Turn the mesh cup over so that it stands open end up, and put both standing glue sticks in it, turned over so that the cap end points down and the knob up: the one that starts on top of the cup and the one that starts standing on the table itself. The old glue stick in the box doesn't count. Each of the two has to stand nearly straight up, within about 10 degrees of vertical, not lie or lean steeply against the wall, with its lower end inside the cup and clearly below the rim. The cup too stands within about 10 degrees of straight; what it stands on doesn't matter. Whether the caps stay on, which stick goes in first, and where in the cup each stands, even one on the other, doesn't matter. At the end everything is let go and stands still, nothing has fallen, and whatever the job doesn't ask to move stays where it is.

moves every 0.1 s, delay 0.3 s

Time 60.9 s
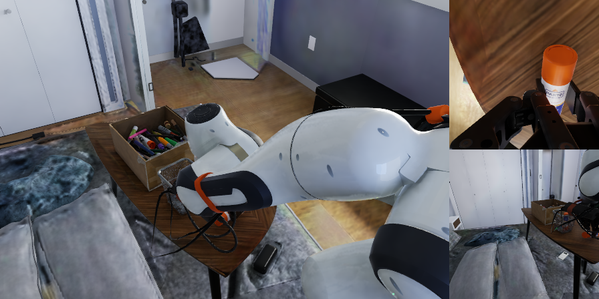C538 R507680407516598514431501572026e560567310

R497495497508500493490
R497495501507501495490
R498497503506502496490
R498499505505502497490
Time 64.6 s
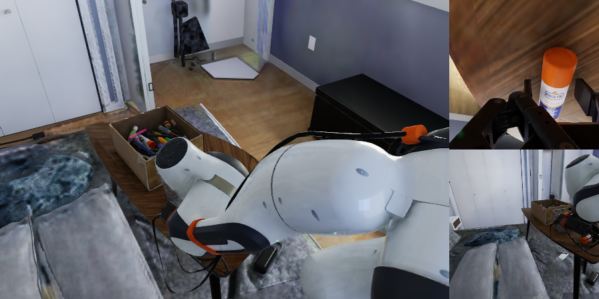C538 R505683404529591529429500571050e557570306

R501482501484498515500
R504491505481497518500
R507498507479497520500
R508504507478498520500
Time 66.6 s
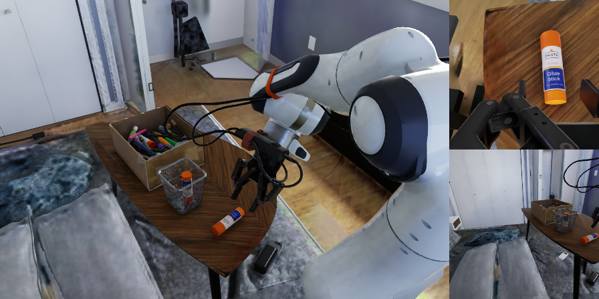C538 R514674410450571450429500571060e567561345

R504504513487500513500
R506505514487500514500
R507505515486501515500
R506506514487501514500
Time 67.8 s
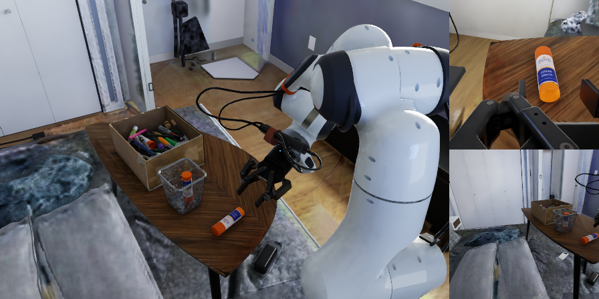C538 R517674415435535433429501570060e563568375

R501503501
hold
hold
hold
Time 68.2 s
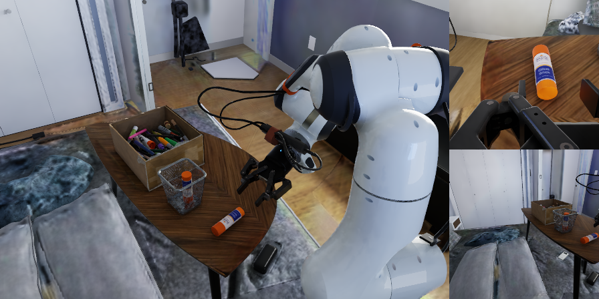C538 R517675416434534434429500571060e563568376

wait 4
R491509491
R483518482
R482519481
R484522481
R487520483501500499500
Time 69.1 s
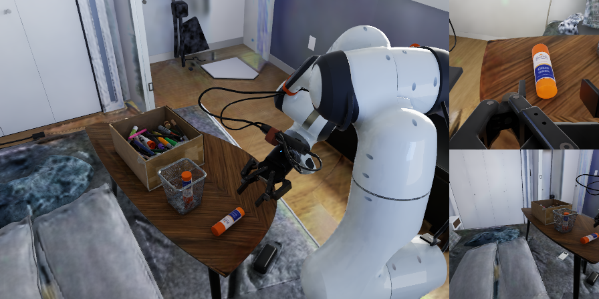C538 R516675416433533433429500571060e563568377

R492516489
R495512492
R498509495502500499460
R499508497502501499460
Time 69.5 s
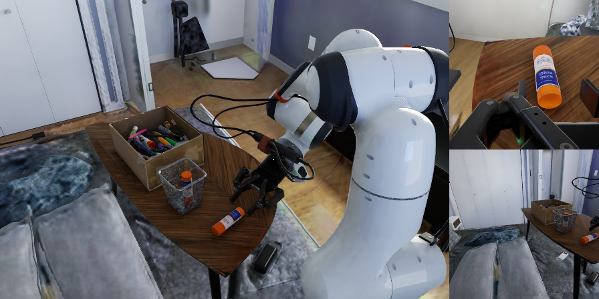C538 R512679411434532432429501570060e562569377

R499508497502501499460
R499508497502501498460
R499507496502500499463
R498504497501500499473
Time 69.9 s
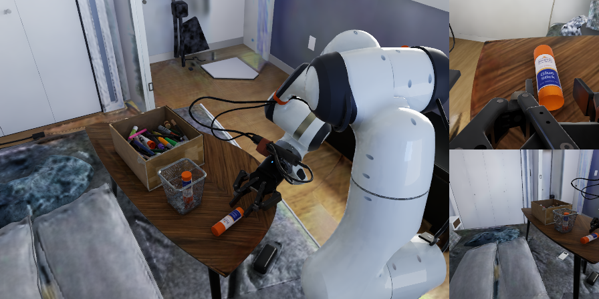C538 R511680411434532432428500570042e561569377

R499504497501500499475
R499504497501500499475
R500504497501500499475
R500504498
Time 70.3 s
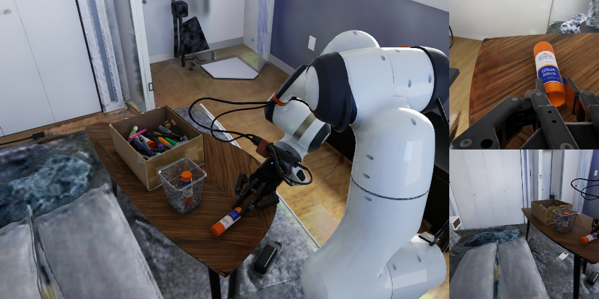C538 R511681410434533433429500570025e561569377

R501504498
R501504499
R501504499
R499492498503500496490
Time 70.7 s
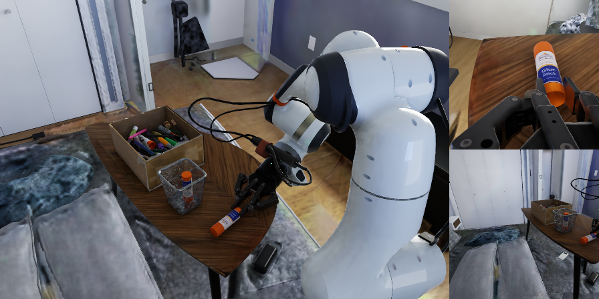C538 R510681410434533433429500570025e561568377

R498480498506500494490
R490468495511501489490
R483456492514501484490
R477445488516502481490
R475439484517502479490
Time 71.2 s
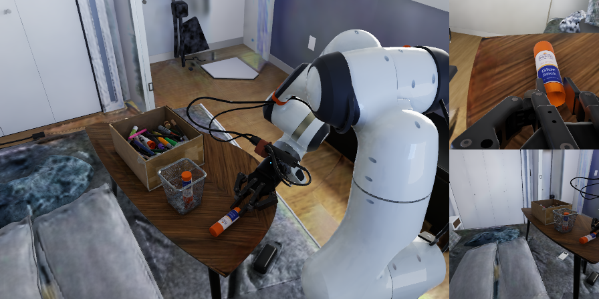C538 R510680410434537434429498570025e562567373

R477438485518502478490
R479439487519502478490
R480440492519503478490
R481441497519504478490
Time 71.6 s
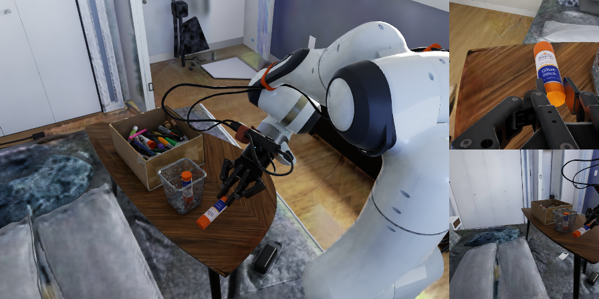C538 R500668409440556442430498571025e564562353

R481441503518504477490
R480440509518504477490
R480447514517504477490
R480455517517504477490
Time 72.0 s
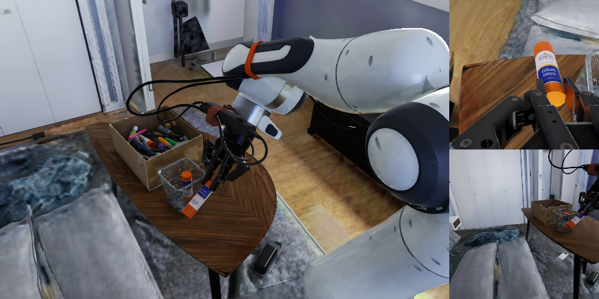C538 R492652406452576457431497572025e569561332

R481466518516504477490
R482473519516504477490
R483480520516504477490
R483484522516504477490
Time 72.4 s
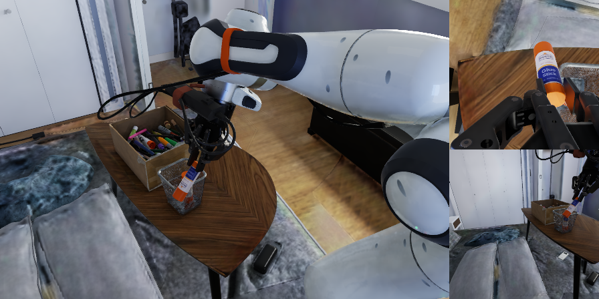C538 R485638408468591475432497573025e569563324

R484488523516504477490
R484490524516504477490
R489491522511504483490
R490491522510505485490
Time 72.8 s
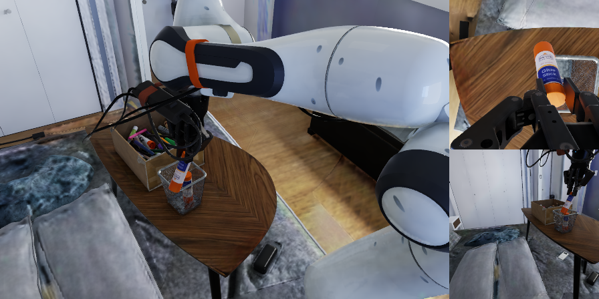C538 R479634410488599493432497574025e565562325

R493491522510505486490
R495491521510505486490
R497491517507504489490
R498491515506505489490
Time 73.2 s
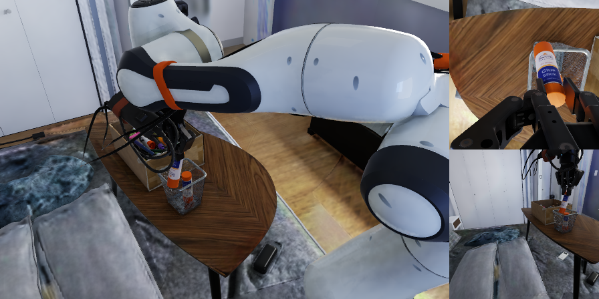C538 R475634413504600507432498574025e561562328

R499491516506505489490
R499491516507505488490
R498491516507505487490
R499490515505505489490
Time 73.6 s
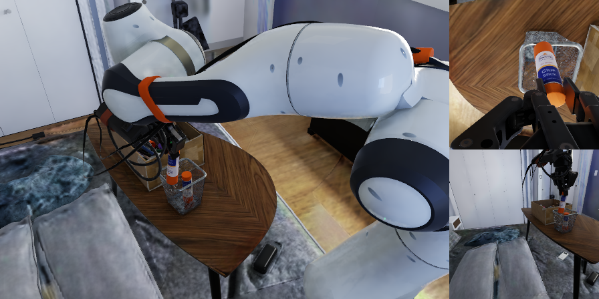C538 R472635415513598516432497574025e558562332

R501489514503505492490
R503488513501505495490
R506487513501505496490
R507487512501505497490
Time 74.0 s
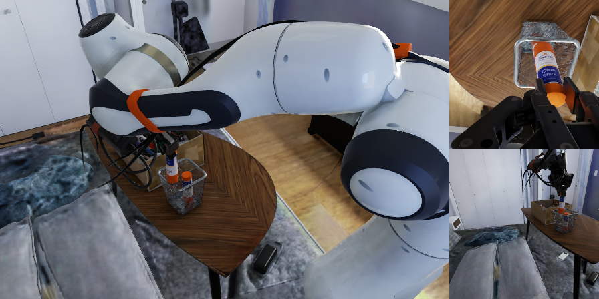C538 R470636416521595522432498574025e555562335

R507487511501505497490
R505489509500504497490
R503492506500503498490
R501496503
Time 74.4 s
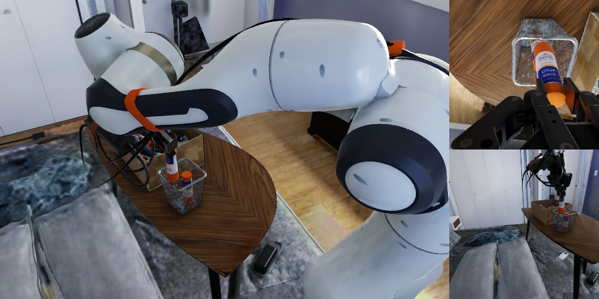C538 R470635418523595523433499575025e554562338

hold
hold
R500500498
hold
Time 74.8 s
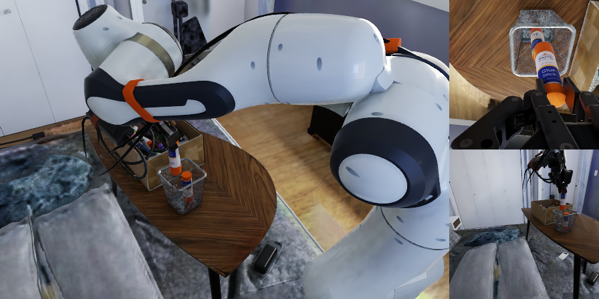C538 R471633420526594522436500577025e553562340

hold
hold
hold
hold
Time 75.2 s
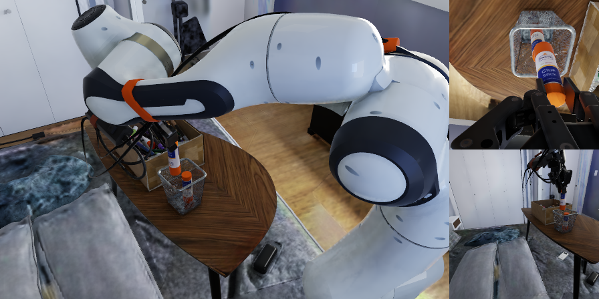C538 R471633419526594522436500577025e553562340

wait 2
R502515500
R502530500
R502532500
R500541501
R499546502
R498540501
R498541501
R498538501501499502490
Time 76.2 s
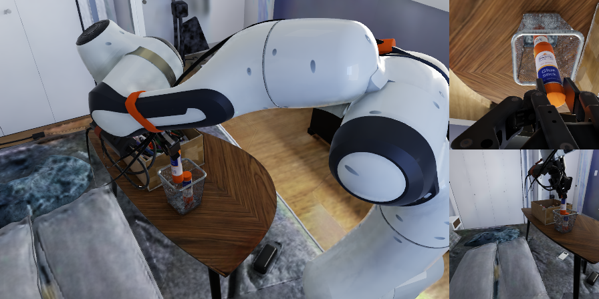C538 R472641419527594521436501577025e553562340

R497536501
R498530500
R498526500
R497523500
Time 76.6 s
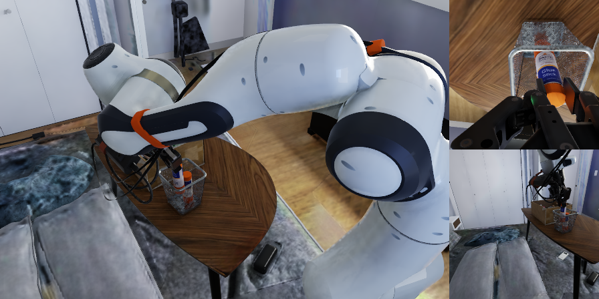C538 R472651420527594521436501577025e552562342

R497520500
R497519500
R497518500
R497520500
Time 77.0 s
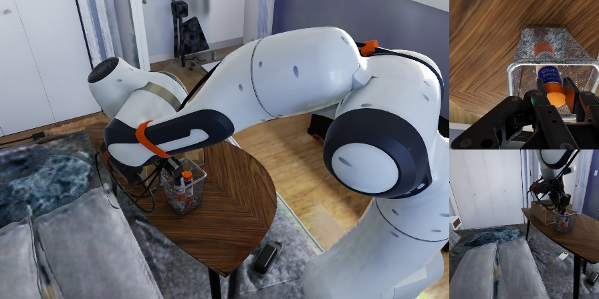C538 R472657420527594522436501577025e552562343

R497522500
R497524499
R497524499
R497523499
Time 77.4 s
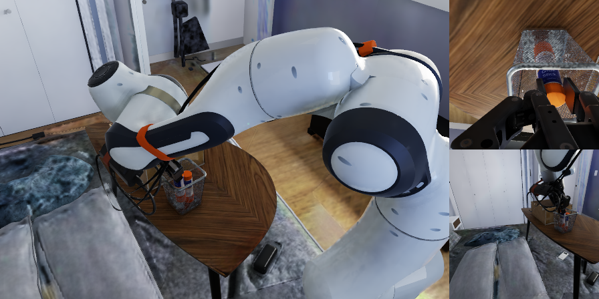C538 R472658420527594523436500577025e552562344

R498523499498500503490
R498523499498500503490
R498523498498500503490
R498523498498500503490
